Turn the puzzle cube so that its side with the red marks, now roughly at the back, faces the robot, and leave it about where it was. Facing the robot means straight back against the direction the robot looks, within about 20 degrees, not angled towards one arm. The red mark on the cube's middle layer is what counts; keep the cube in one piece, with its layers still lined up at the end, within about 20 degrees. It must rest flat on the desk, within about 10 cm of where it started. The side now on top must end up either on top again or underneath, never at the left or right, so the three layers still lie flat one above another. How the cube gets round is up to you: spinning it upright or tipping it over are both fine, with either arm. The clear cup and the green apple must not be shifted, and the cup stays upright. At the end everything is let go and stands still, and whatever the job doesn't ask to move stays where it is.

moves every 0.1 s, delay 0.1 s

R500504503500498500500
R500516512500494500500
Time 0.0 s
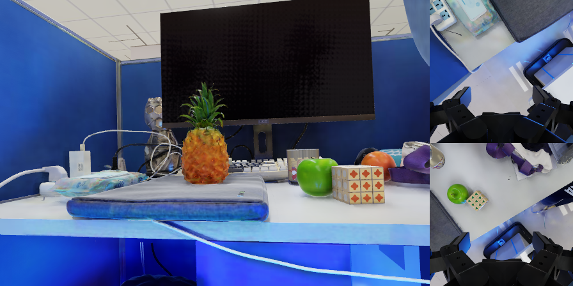C498 R573441346499600501575501434085 L421442344501600500574499433085

R499535525500487500500
R496558538500479500500
R491581547499471500500
R484599550499465499500
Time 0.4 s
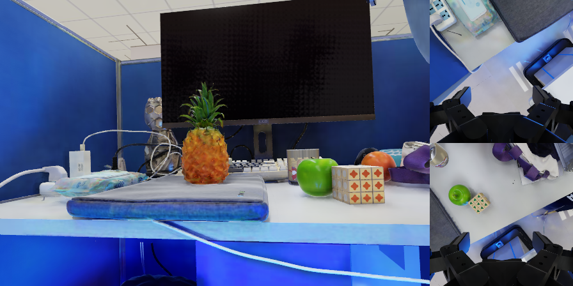C498 R573450352499600501582501443085 L421442344501600500574499433085

R476613547499460499500
R469619539499458499500
R474594525499468499500
R471590516499469500500
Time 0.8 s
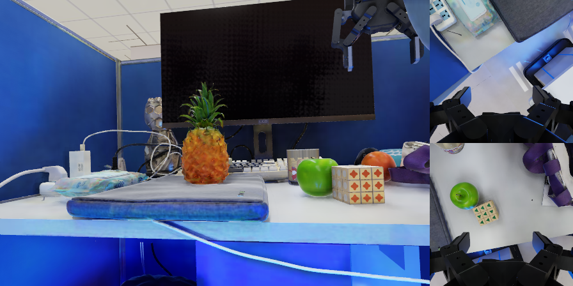C498 R567478365500600501597500475085 L421442344501600500574499433085

R472583507499472500500
R473576502499474500500
R477562499499478500500
R483543497499485500500
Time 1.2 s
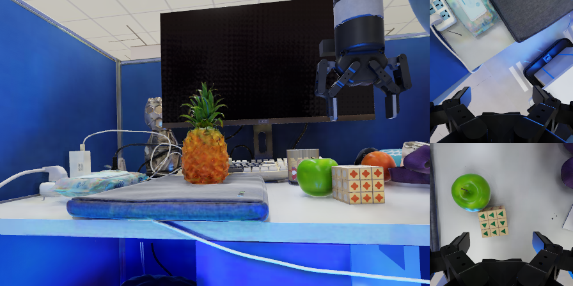C498 R561495367500600500600500496085 L421442344501600500574499433085

R489526497499491500500
R494515497500495500500
R497508497
R498505497
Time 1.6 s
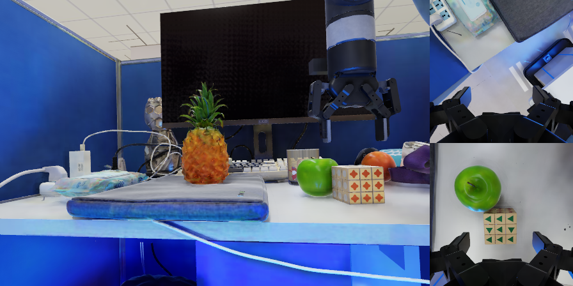C498 R559499367500600501600500502085 L421442344501600500574499433085

R499504497
R499503497
R499502498
hold
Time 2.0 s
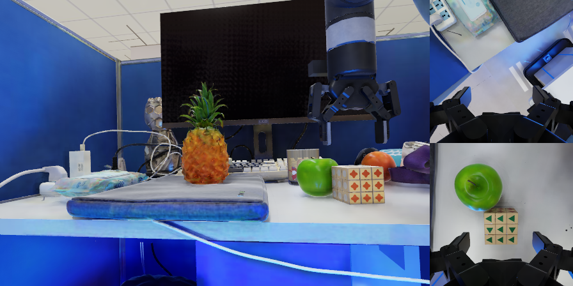C498 R559500366500600500600500502085 L421442344501600500574499433085

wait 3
R501512502
R501540503
R501566502
R501572500
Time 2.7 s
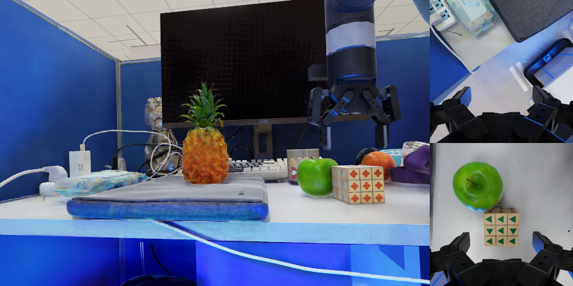C498 R559508366500600500600500503085 L421442344501600500574499433085

R500558498
R500538498
R500521498
R500510499
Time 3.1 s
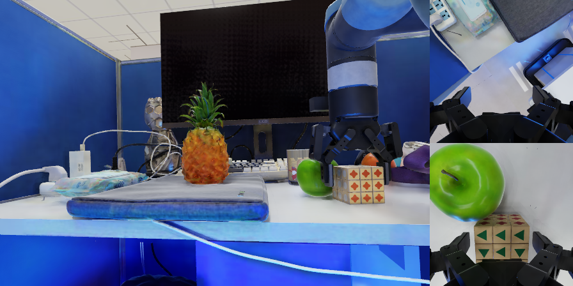C498 R559519366500600500600500503085 L421442344501600500574499433085

R501505500
R501502500
hold
hold
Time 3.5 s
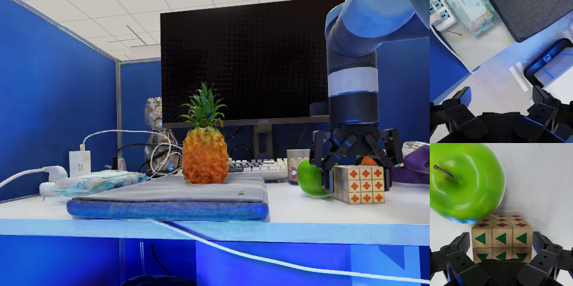C498 R559520366500600500600500503085 L421442344501600500574499433085

hold
hold
R500499500500500500460
R500499500500500500460
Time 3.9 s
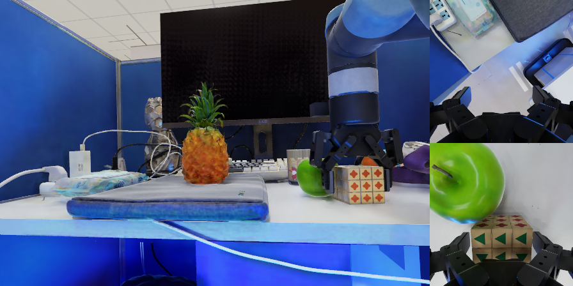C498 R559520366500600500600500502085 L421442344501600500574499433085

R500499500500500500460
hold
R500499500500500500460
R500499500500500500460
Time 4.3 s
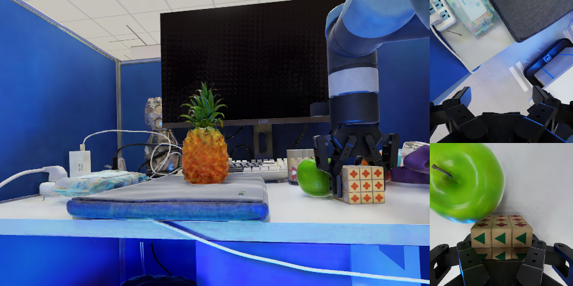C498 R559520366500600500600500502055 L421442344501600500574499433085

R500499500500500500460
R500500501500500500460
R500500501500500500460
hold
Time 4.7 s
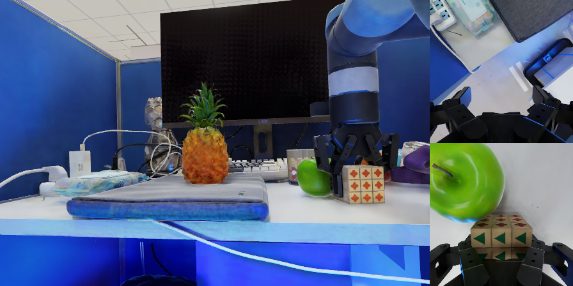C498 R559520366500600500600500502055 L421442344501600500574499433085

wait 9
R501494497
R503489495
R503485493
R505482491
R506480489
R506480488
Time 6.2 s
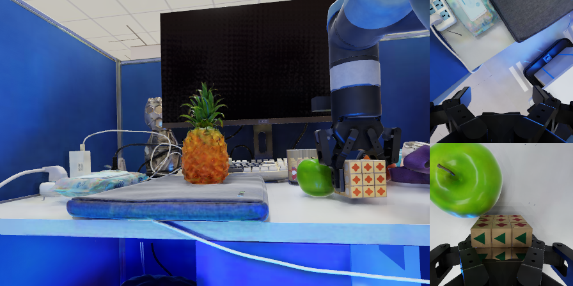C498 R560516365500600500600500502055 L421442344501600500574499433085

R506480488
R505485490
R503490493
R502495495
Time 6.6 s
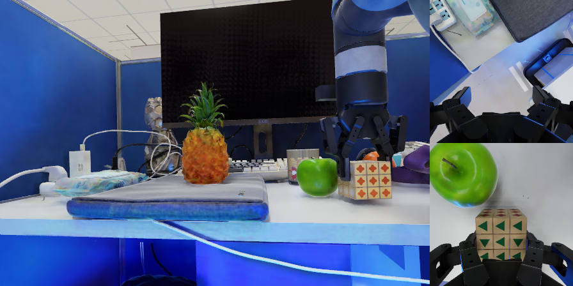C498 R561512362500600500600500502054 L421442344501600500574499433085

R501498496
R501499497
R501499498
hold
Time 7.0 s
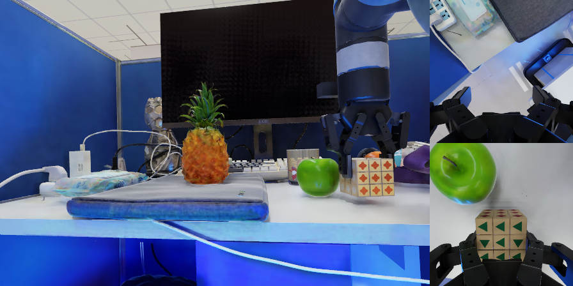C498 R561512362500600500600500502054 L421442344501600500574499433085

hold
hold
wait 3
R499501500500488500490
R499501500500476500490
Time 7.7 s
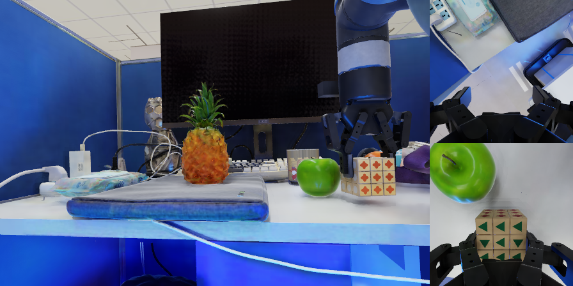C498 R561511361500600500600500505054 L421442344501600500574499433085

R499501500500455500490
R500501500500437500490
R500501500500424500490
R500501500500415500490
